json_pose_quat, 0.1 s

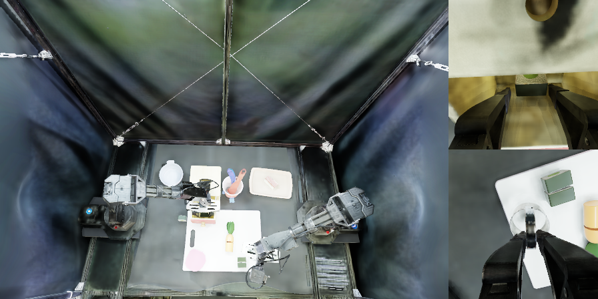R -159 -155 110, -13 4 -99, 24 97 0, 9. L 16 87 48, -14 0 -99, -1 -100 0, 45. Camera -212 11 1236, 44 -1 -90, 2 -100 2
{"right": {"position": [-0.159, -0.155, 0.110], "rotation": [0.068, -0.122, -0.990, -0.010], "gripper": 0.009}, "left": {"position": [0.016, 0.087, 0.048], "rotation": [0.002, -0.998, 0.004, 0.070], "gripper": 0.045}}

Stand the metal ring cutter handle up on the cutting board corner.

{"right": {"rotation": [0.068, -0.123, -0.990, -0.010], "gripper": 0.000}, "left": {"position": [0.017, 0.078, 0.075], "rotation": [-0.017, -0.997, 0.005, 0.070], "gripper": 0.044}}
